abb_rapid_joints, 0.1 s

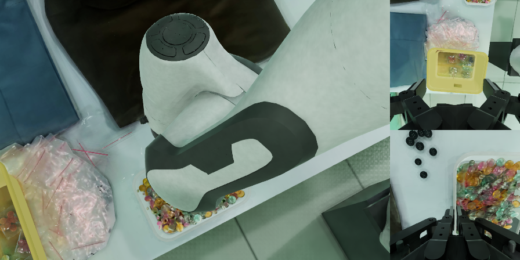R joints 34 13 12 -147 24 157 71, 291 20 53, -16 13 -98, -99 3 16, 3. L joints 1 -41 -1 -154 -1 112 45, 324 308 313, -1 -1 -100, -100 -2 1, 85. Camera 138 66 854, 21 -12 -97, -48 -88 0
T_ROB_R: MoveAbsJ [34.2,13.0,11.9,-146.8,24.1,156.9,70.6], vmax, fine, tool0;
T_ROB_R: g_MoveTo 3.3;
T_ROB_L: MoveAbsJ [1.0,-41.1,-1.0,-154.3,-1.1,112.3,44.7], vmax, fine, tool0;
T_ROB_L: g_MoveTo 84.9;

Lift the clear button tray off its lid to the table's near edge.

T_ROB_R: MoveAbsJ [34.3,14.4,12.7,-144.9,25.4,156.8,70.6], vmax, fine, tool0;
T_ROB_R: g_MoveTo 0.0;
